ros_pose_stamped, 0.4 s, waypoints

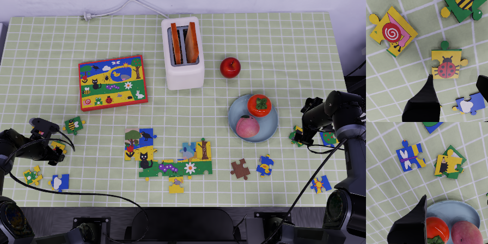R 322 -393 93, 2 -2 -100, -91 41 -2, 94. L 258 439 35, 0 0 -100, -36 -93 0, 68. Camera 149 -3 848, 25 -1 -97, -2 -100 0
right_pose: {position: {x: 0.3217, y: -0.3925, z: 0.0935}, orientation: {x: -0.542, y: 0.840, z: -0.011, w: 0.002}}
right_gripper: {position: 0.0943}
left_pose: {position: {x: 0.2581, y: 0.4389, z: 0.0349}, orientation: {x: -0.983, y: 0.182, z: 0.001, w: 0.002}}
left_gripper: {position: 0.0681}

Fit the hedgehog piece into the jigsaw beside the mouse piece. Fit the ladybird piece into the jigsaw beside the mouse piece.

right_pose: {position: {x: 0.3207, y: -0.4098, z: 0.0368}, orientation: {x: -0.464, y: 0.886, z: 0.006, w: 0.000}}
right_gripper: {position: 0.0953}
left_pose: {position: {x: 0.2614, y: 0.4474, z: 0.0309}, orientation: {x: -0.987, y: 0.162, z: -0.001, w: -0.001}}
left_gripper: {position: 0.0684}
